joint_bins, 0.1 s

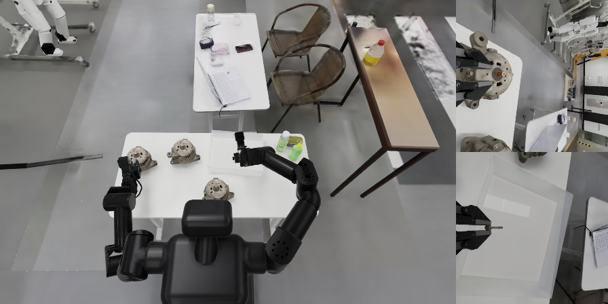R joints -85 -38 101 -85 -125 33 -43, 565 -143 174, 45 9 -89, 19 -98 0, 9. L joints 4 23 17 -117 34 53 13, 516 424 204, 86 17 -47, 19 -98 -1, 19. Camera -107 -46 1430, 49 -3 -87, -1 -100 3

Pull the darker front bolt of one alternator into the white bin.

136 137 131 147 140 118 143 0 128 128 128 128 128 128 128 46
